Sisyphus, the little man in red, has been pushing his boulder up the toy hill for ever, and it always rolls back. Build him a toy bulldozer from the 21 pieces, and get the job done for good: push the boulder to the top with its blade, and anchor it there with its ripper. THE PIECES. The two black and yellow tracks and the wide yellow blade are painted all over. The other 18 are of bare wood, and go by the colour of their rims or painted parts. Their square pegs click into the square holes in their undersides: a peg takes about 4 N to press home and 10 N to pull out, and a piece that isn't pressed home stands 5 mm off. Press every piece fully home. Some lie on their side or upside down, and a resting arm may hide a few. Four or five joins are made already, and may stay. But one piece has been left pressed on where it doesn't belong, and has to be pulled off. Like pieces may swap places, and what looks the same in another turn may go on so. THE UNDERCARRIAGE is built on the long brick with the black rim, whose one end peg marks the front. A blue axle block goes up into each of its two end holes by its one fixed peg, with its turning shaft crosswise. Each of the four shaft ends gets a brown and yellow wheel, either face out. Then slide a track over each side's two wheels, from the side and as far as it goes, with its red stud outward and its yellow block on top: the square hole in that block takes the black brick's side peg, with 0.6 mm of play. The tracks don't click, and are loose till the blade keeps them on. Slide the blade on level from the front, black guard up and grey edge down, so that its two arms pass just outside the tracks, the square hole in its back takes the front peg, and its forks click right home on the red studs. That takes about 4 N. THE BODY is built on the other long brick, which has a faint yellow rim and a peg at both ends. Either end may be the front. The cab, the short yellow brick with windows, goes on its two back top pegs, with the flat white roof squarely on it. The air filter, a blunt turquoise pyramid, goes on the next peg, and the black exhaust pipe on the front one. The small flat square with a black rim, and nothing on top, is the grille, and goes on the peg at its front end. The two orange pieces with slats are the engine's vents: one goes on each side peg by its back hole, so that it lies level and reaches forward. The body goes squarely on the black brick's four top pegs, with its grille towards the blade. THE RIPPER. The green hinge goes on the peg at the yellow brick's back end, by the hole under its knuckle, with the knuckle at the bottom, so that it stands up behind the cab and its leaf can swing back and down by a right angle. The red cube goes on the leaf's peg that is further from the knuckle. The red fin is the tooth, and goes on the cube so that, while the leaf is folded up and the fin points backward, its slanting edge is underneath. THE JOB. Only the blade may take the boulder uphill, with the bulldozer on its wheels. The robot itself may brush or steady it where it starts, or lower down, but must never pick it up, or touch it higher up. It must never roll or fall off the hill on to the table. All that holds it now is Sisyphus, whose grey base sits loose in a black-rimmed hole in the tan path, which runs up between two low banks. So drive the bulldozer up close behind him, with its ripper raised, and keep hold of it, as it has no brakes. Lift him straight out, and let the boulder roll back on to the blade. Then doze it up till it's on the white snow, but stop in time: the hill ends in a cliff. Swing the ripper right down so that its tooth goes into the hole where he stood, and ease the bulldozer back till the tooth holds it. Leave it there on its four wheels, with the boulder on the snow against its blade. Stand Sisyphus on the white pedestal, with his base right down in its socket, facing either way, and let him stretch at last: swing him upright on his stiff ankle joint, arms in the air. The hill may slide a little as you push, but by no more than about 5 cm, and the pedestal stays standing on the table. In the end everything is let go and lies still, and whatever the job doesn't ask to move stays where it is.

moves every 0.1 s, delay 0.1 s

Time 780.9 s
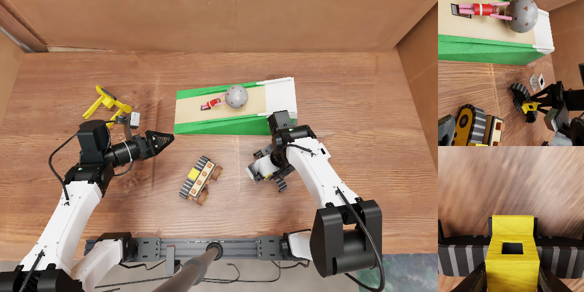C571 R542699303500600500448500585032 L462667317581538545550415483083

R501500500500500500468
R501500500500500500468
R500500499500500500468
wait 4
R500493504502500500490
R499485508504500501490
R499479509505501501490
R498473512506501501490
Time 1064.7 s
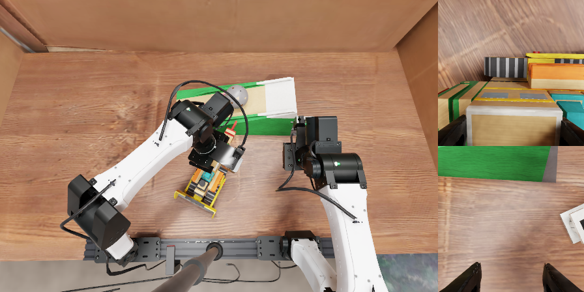C571 R550668306498591542600500503041 L496677303523597489454501411063

L486541507495501523490
L486539502502501523490
L482538494508501522490
L476539492505500515490
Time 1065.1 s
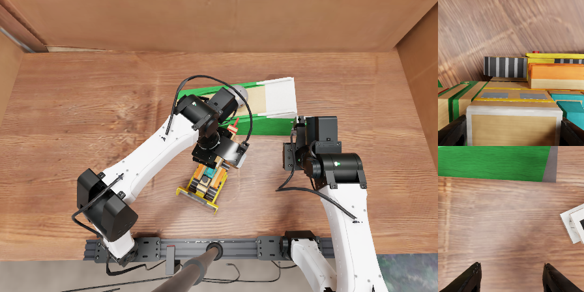C571 R550668306498591542600500503041 L498677306520597491454501411063

L471540494501500509490
L473542498494500513490
L478544500490500518490
L490525499492501512490
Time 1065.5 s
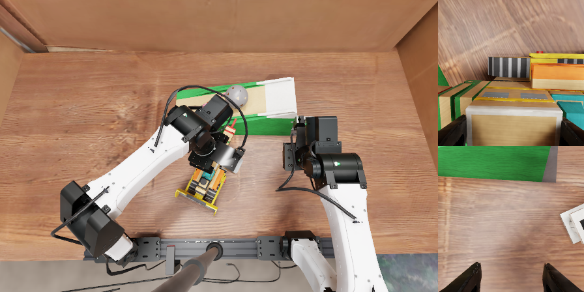C571 R550668306498591542600500503041 L496676304524597495456506410063

L499507498496501504490
L499505497498501502490
L500502496498501501490
L500502496
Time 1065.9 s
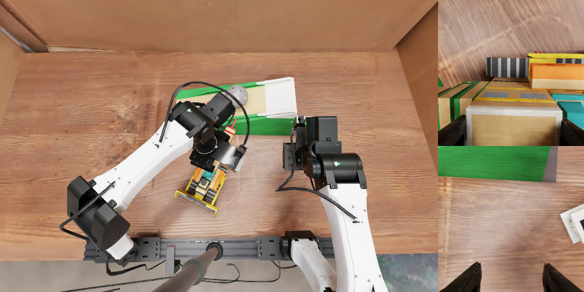C571 R550668306498591542600500503041 L496677304522597493456503410063

L500502497
L500502497
L500502498
L501502499
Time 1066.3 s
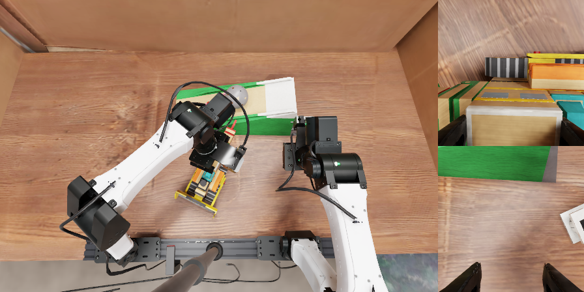C571 R550668306498591542600500503041 L496677304522597491456502410063

L501502500
L501502500
L501502499
L501502500
L500502500
L500502499
L501502500
L501502500
L499505500499501502490
L497509501499501504490
L495512501499501506490
L494516501499501507490
L492519502499501508490
L490522502499501510490
L488526502499500511490
L487529503499500513490
L485533503499500514490
L483536503499500516490
L480539505496500514490
L477543507493500513490
L481543506493500518490
L485541505494501523490
L486538501501501523490
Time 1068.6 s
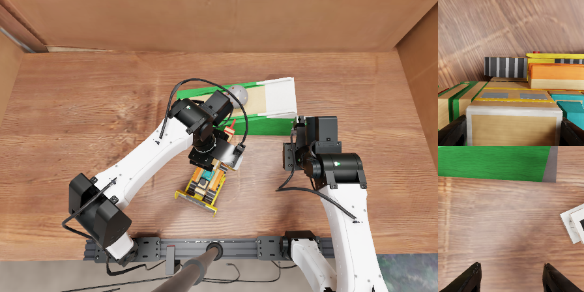C571 R550668306498591542600500503041 L496677305522597490457500410063

L483537494507501522490
L476538493506501515490
L472539498503500509490
L474541502496500512490
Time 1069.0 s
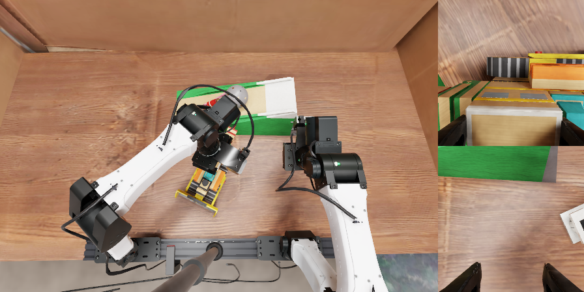C571 R550668306498591542600500503041 L497676303520598496456505410063

L480541506492500517490
L491524503494500511490
L499507500496500503490
L499505499498500502490
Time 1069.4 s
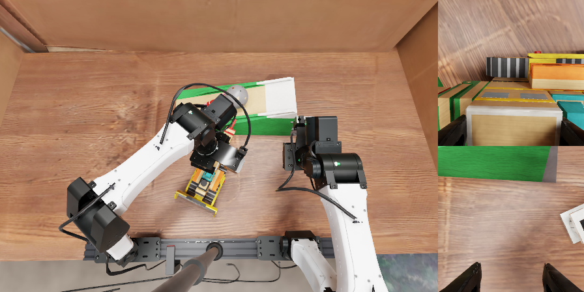C571 R550668306498591542600500503041 L496677304520598494457503410063

L501502499498500501490
L501502500
L501502501
L501502501
L501502501
L501502501
L501502501
L501502501
L501502501
L501502501
L501502501
L501502501
L501502501
L501502501
L499506501499500502490
L497509502499500504490
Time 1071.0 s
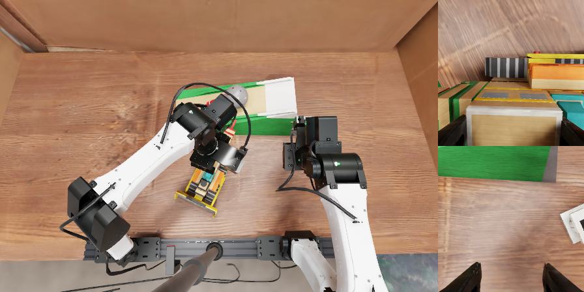C571 R550668306498591542600500503041 L496677303520598493457502410063

L495512502499500505490
L493516502499500507490
L492519502499500508490
L490522503499500510490
L488526503499500511490
L486529504499500513490
L484532504498500514490
L482535504499500516490
L479539506496500515490
L476542507493500513490
L479542507493500518490
L484540506494500523490
L485538501501501524490
L483537495508502522490
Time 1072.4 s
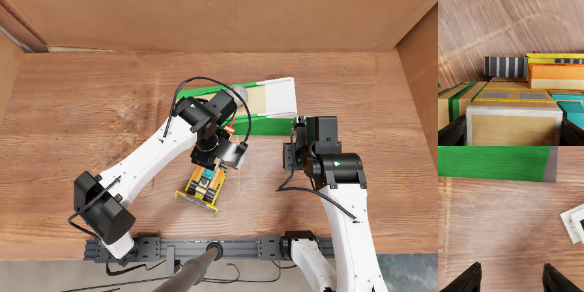C571 R550668306498591542600500503041 L497677305518598491458499409063

L476537493506501515490
L471539495502500509490
L472541499495499513490
L478543503491499518490
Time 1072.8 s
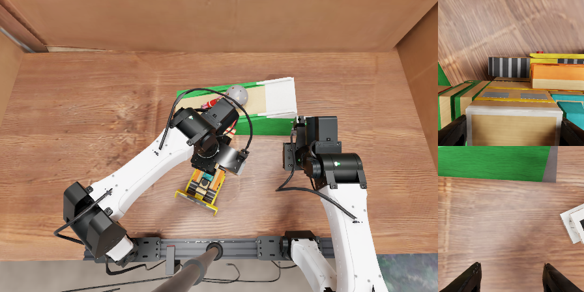C571 R550668306498591542600500503041 L496676303520598499457508410063

L491524504494500511490
L500507501496500503490
L500504500498500501490
L502502500498500500490
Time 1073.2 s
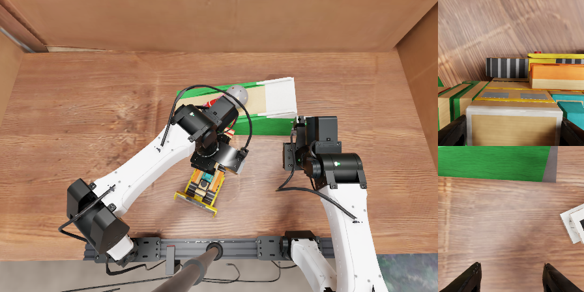C571 R550668306498591542600500503041 L496676303518598495458503409063

L502502501
L501502502
L501502502
L501502502
L501502501
L501502501
L501502502
L501503502
L501502502
L501502501
L501502501
L501502502
L501502502
L500502502498500499490
L499503502
L497503503498500497490
L495503503497500496490
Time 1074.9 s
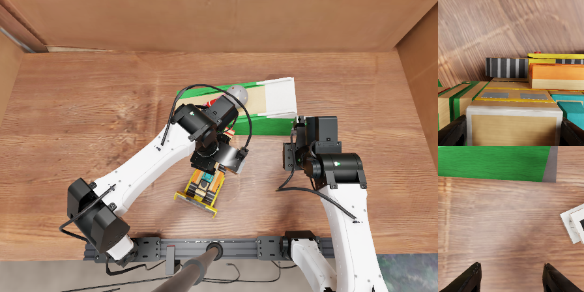C571 R550668306498591542600500503041 L496676303519598494458503409063

L493503503497500495490
L493503502498500495490
L494502502499500496490
L495502501499500497490
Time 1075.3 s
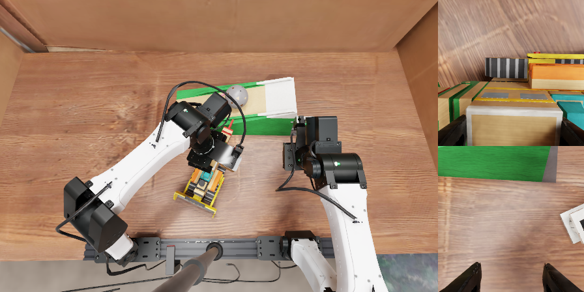C571 R550668306498591542600500503041 L494677304523597491459502409063

L496502501
L497502500
L498501500
L498501500
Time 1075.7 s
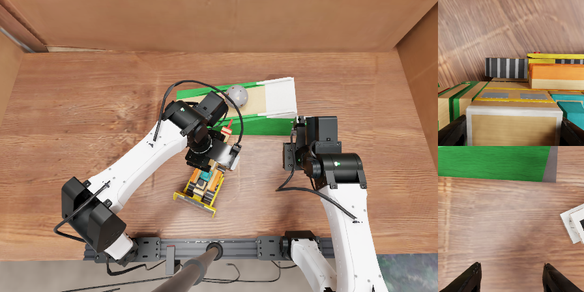C571 R550668306498591542600500503041 L494677304524597491459502409063

L498501500
L498501500
L498501500
L498501500
L498501500
L498501500
L498501500
L498501500
L498501500
L498501500
L498501500
L498501500500500499514
L498501500500500499512
L498497501501500499510
L494491504
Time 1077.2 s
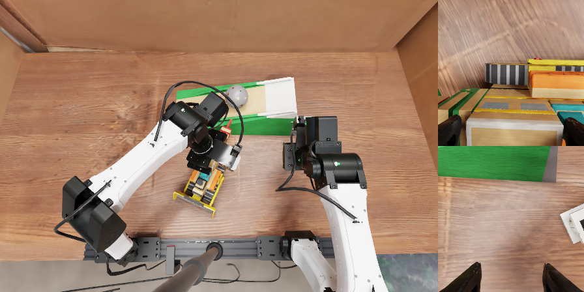C571 R550668306498591542600500503041 L495678304527596489458502409074

L492486506504500501500
L491481508504500502500
L490474510505500502500
L490469513506499501500
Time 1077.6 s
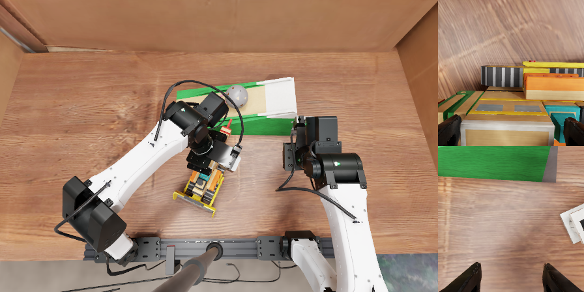C571 R550668306498591542600500503041 L495676302527595487458500409074

L488465513506500500500
L486463513505500500500
L482471514501501496500
L479481515497502491500
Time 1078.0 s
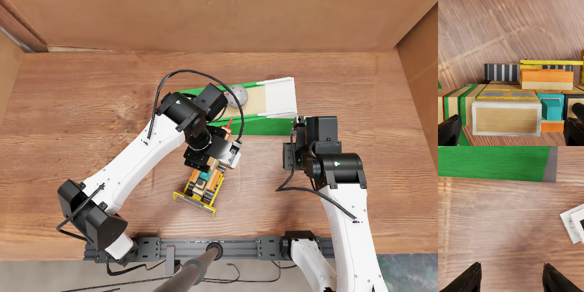C571 R550668306498591542600500503041 L494668303528595486458499409074

L478490513493503487500
L481492510492504484500
L483491507493504481500
L484492505494503480500
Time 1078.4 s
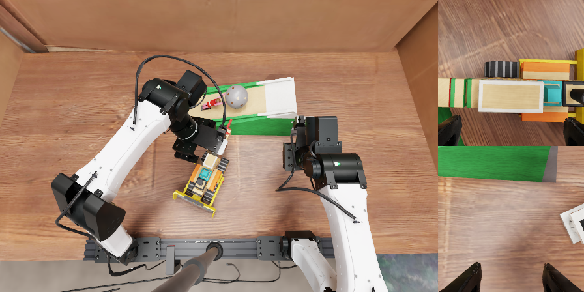C571 R550668306498591542600500503041 L489666306541588477459495409074

L484493504495502481514
L485492505496502482514
L492495502499502485507
L496499499501501489500
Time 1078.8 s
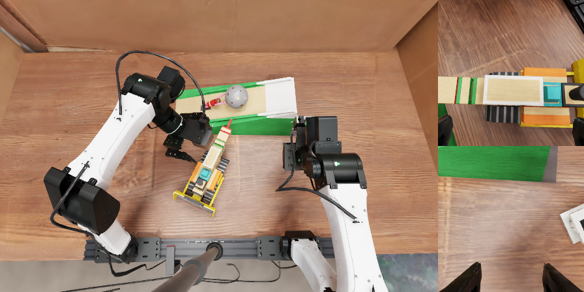C571 R550668306498591542600500503041 L486665308557576470458495409087

L497499498502501494500
L496496498504500497500
L497495498505500498500
L495494497505500500500
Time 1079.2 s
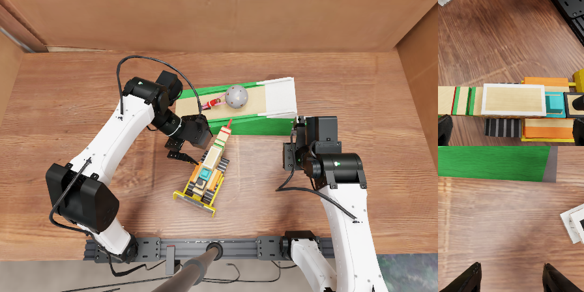C571 R550668306498591542600500503041 L488668307563570467458496410087

L493494499504500501500
L493495500504500501500
L492495500504500502500
L492495500504500502500
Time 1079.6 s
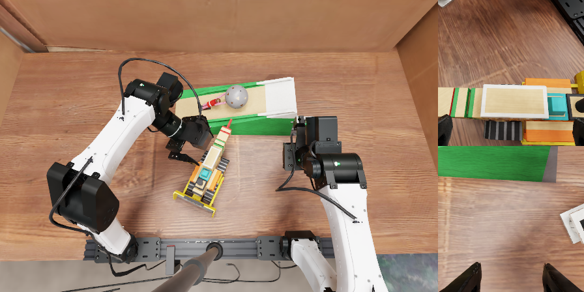C571 R550668306498591542600500503041 L489669307564569467458496409087

L492495500504500502500
L492495500504500502500
L492495500504500502500
L492495500504500502500
L492495500504500502500
L492495500504500502500
L493495500504500502500
L494495500504500502500
L496497501
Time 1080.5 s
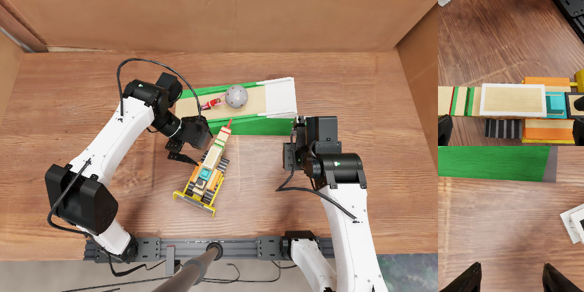C571 R550668306498591542600500503041 L488668307564570468458498410087

L496499501
L497500501
L497499501
L497499501
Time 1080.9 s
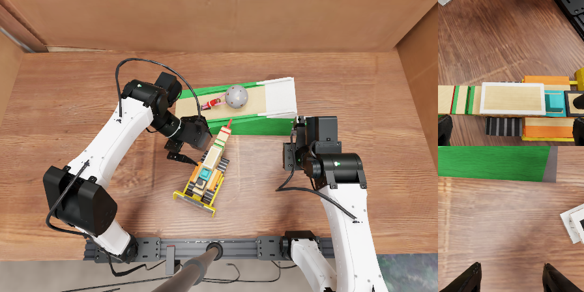C571 R550668306498591542600500503041 L488668307563571469457498410087

L497499501
L497499501
L497499501
L498499501
L498499501
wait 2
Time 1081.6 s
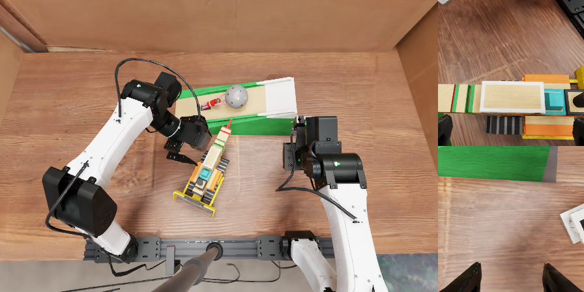C571 R550668306498591542600500503041 L487668307563572470457499410087

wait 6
L502499499
L503500498501500499500
L506501496
L508502495501500499500
L512507494
L515511492498500499500
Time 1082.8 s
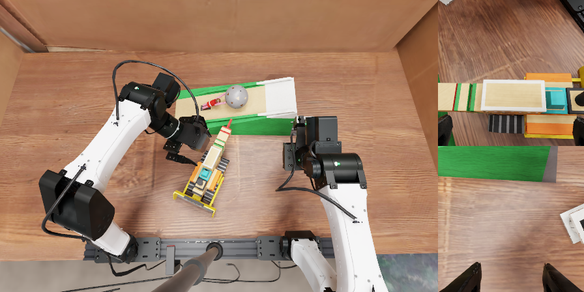C571 R550668306498591542600500503041 L487668307564572472458502409087

L516513490496500500500
L515513490496499500500
L512508492496499500500
L511506492496499500500
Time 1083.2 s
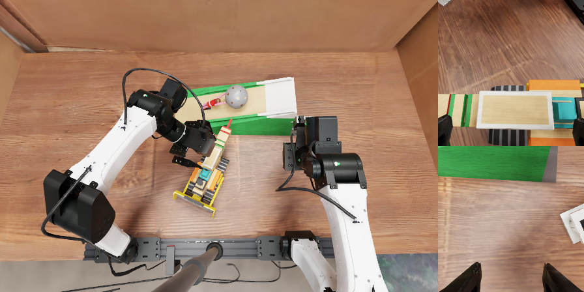C571 R550668306498591542600500503041 L491672306564572472457503410087

L511505494
L512507493
L511505493
L508506494497500500500
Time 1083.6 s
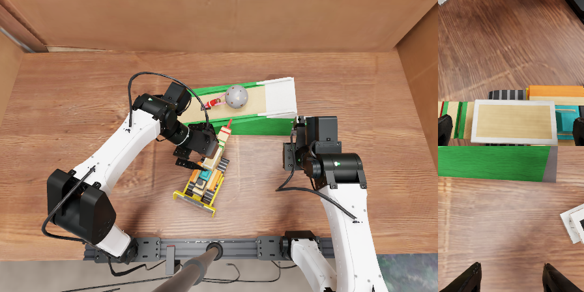C571 R550668306498591542600500503041 L493674305564572472458502409087

L507507496496500500500
L506508496495500501500
L506507497496500501500
L506507497496500501500
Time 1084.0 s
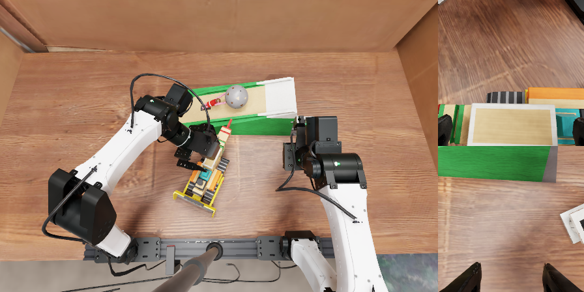C571 R550668306498591542600500503041 L493675304564572471458501409087

L506507497496500500500
L506507497496500500500
L506507497496500501500
L506507497496500501500
L506507497496500500500
L506507497496501500500
L506507497496501500500
L506507497496501500500
L506507497496500501500
L506507497496500501500
L505507497496500500500
L504507498496500500500
L504507498496500500500
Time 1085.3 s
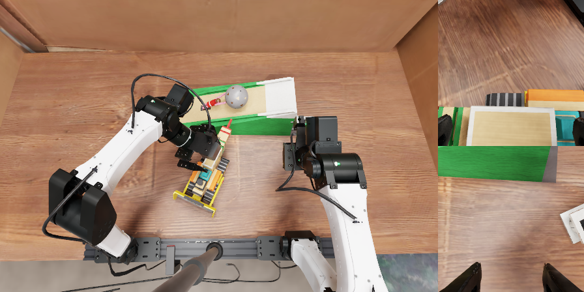C571 R550668306498591542600500503041 L494675304564571471458501409087

L504507498496500500500
L504507498496500500500
L504507498496500500500
L504506498497500500500
L503504499
L502502499
hold
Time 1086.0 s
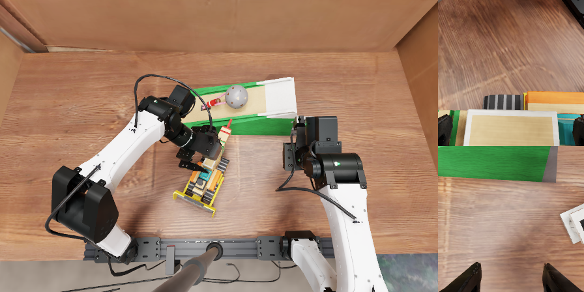C571 R550668306498591542600500503041 L494676304564571470458499409087

hold
hold
hold
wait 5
L500500500500500500460
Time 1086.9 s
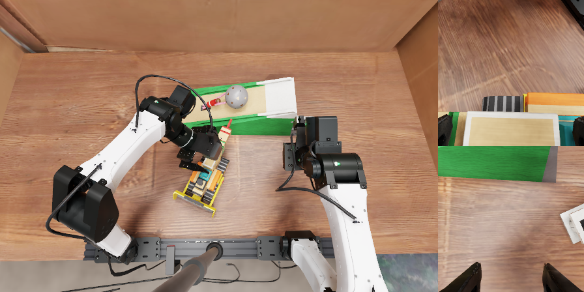C571 R550668306498591542600500503041 L495677304564571469458498409087

L500500500500500500460
L500500500500500500460
L500500500500501500460
L500500500500501500460
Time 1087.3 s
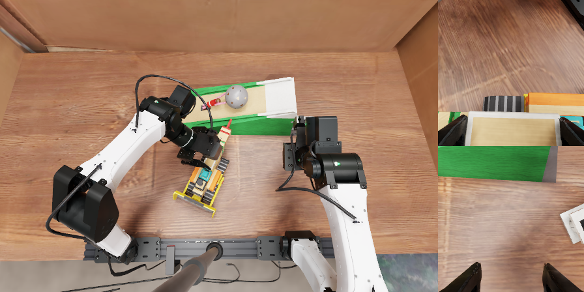C571 R550668306498591542600500503041 L495677304564571469458498409063

L500500500500500500460
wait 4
L502487499501500497490
L505475499502500495490
L506464498502500493490
L508453498503500490490
L508446502504499491490
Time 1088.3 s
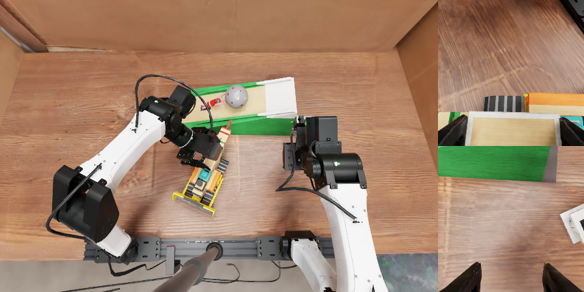C571 R550668306498591542600500503041 L494676303563571468458496409063

L508440507506497490490
L503436517507491493490
L496435524506485497490
L490436529506481499490
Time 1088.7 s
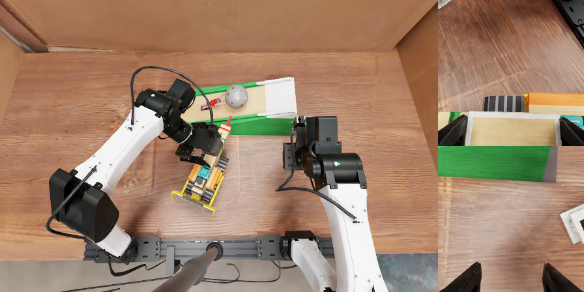C571 R550668306498591542600500503041 L495669304563571470461496408063

L484440533507477500490
L481452533507476501490
L480461532506475502490
L479466531506475502490
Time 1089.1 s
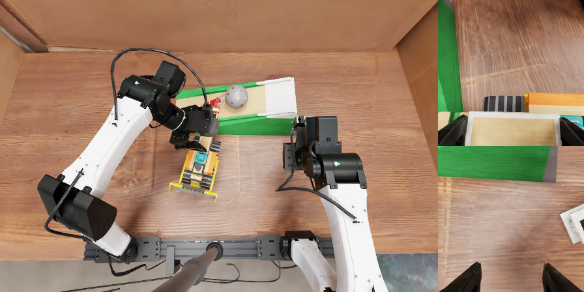C571 R550668306498591542600500503041 L490662314563576483480495402063

L479467534508474501490
L478467534509474500490
L477467533509474499490
L475466529508474499490
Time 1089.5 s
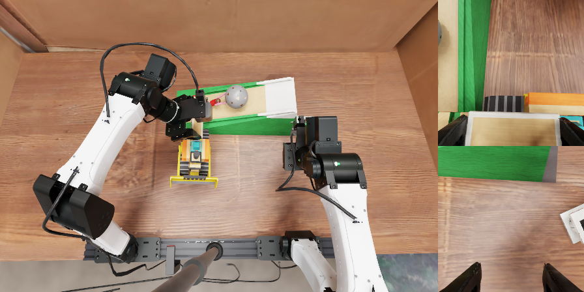C571 R550668306498591542600500503041 L484663325559581499503496400063

L473466527508473499490
L472466526508473498490
L471464526509473498490
L470462525509473497490
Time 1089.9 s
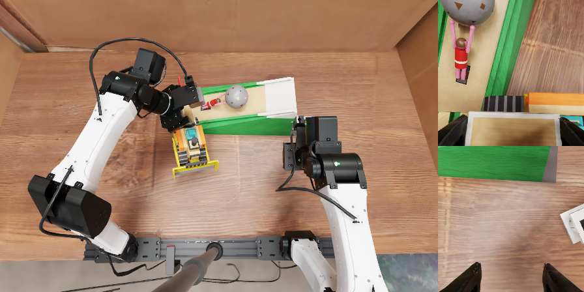C571 R550668306498591542600500503041 L477664335554583515527499404063

L469460525510473497490
L468458525511473497490
L467456524512473496490
L466455523513473496490
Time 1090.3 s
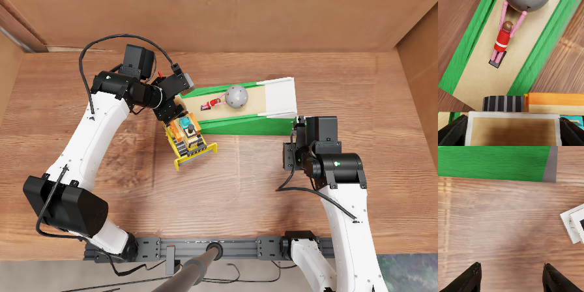C571 R550668306498591542600500503041 L470664344547583529550501413063

L465453522513473496490
L464451522513473495490
L464449522514473495490
L462447521515472494490
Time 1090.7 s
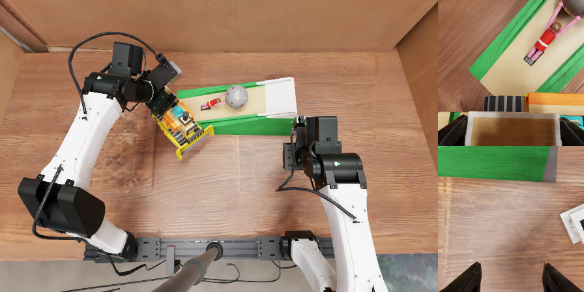C571 R550668306498591542600500503041 L461663352539582542569504428063

L462446519516472494490
L461444517517472494490
L460441516517473494490
L459446516517473493490
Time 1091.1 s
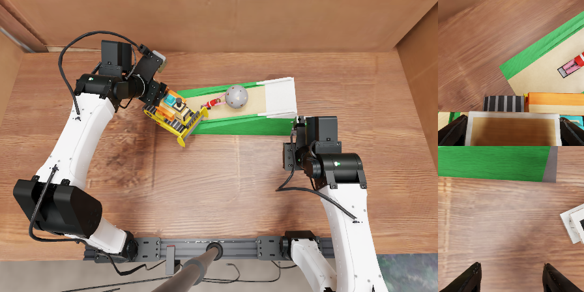C571 R550668306498591542600500503041 L452662359530579554585504447063

L458451516518473493490
L457460515518472493490
L456467513517472493490
L456471511517472493490
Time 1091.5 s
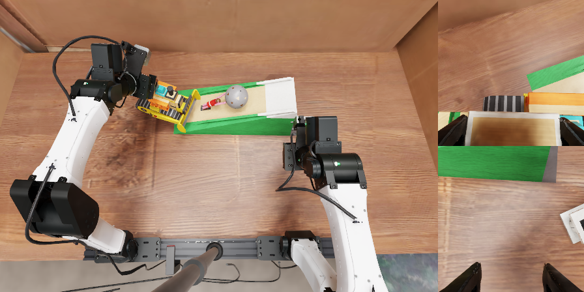C571 R550668306498591542600500503041 L442664365519573565595503469063

L455472510518472493490
L464475507516478495490
L472477506514484497490
L481479502510489499490
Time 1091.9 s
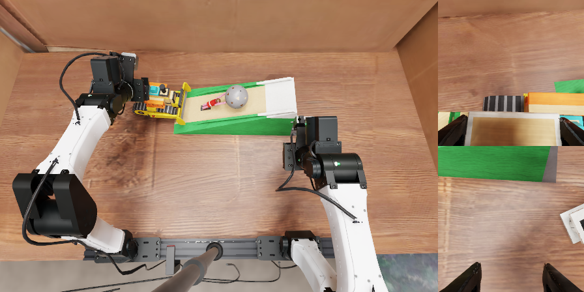C571 R550668306498591542600500503041 L433673367508570571599499489063

L486478501508492500490
L487479501506493500490
L487481501505494501490
L487485500504494501490
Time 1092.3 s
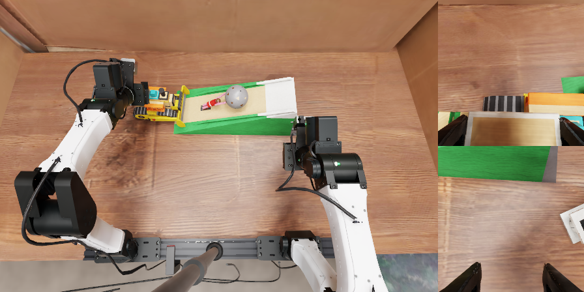C571 R550668306498591542600500503041 L432677366507571570600498492063

L487488500503494501490
L487490499503494501490
L487493498502494501490
L487496497501494502490
L487499497500494502490
L487502496499494502490
L487502496499494501490
L487501496499494501490
L487501496499494501490
L487501496500494501490
L488501496500494501490
L487502496499494501490
L487502496499494501490
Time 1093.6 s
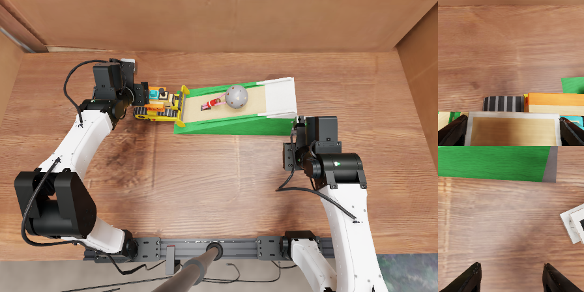C571 R550668306498591542600500503041 L432677366507571571600498492063

L487501496499494501490
L487501496499494501490
L487501496499494501490
L487501496499494501490
L487501496499494501490
L488501496499495501490
L491501496499496501490
L492501496499497501490
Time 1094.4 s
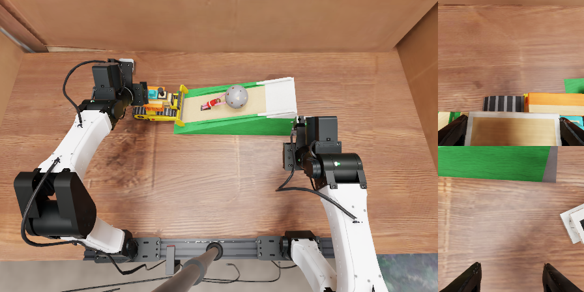C571 R550668306498591542600500503041 L430677366505571571600498495063

L494501496499497501490
L495501496
L496501496
L496501496
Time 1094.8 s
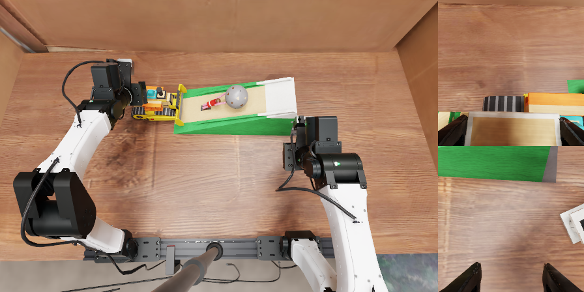C571 R550668306498591542600500503041 L429677366504570571600498496063

L496501496
L497501497
L497501497
L498500498
L499500499
